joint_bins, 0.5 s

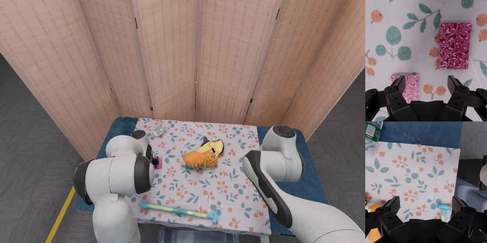R joints 0 -40 0 -153 0 113 46, 331 -254 301, -2 0 -100, -100 3 2, 85. L joints 3 18 3 -135 -2 154 138, 511 300 52, 1 0 -100, -6 100 0, 69. Camera -67 51 1134, 66 4 -75, 3 -100 -2

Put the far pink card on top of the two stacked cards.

128 128 128 128 128 128 128 255 116 147 125 159 129 116 112 208
